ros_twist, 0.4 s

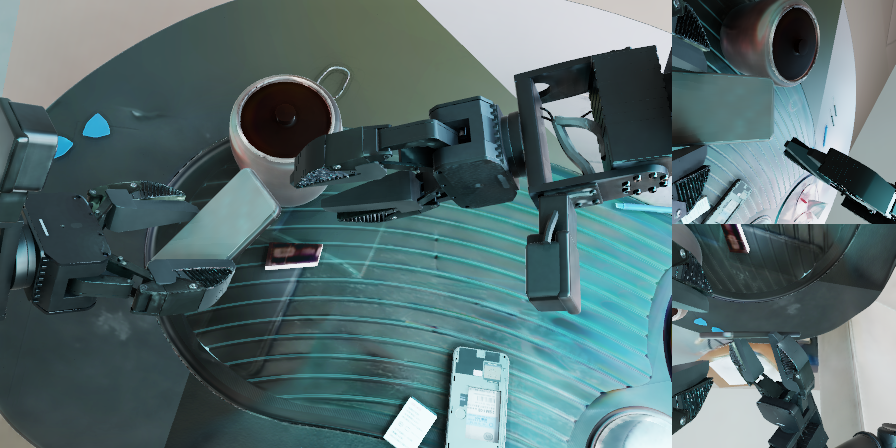R 393 -15 189, 0 87 -50, 1 50 87, 45. L 372 79 133, 29 -78 -55, -82 -50 28, 64. Camera 151 0 708, 38 -5 -92, -2 -100 5

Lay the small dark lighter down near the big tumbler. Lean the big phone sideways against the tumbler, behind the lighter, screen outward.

right_twist: {linear: {x: -0.002, y: 0.034, z: -0.022}, angular: {x: 0.00, y: 0.00, z: 0.00}}
right_gripper: {position: 0.045}
left_twist: {linear: {x: 0.000, y: -0.001, z: 0.001}, angular: {x: 0.00, y: 0.00, z: 0.00}}
left_gripper: {position: 0.023}
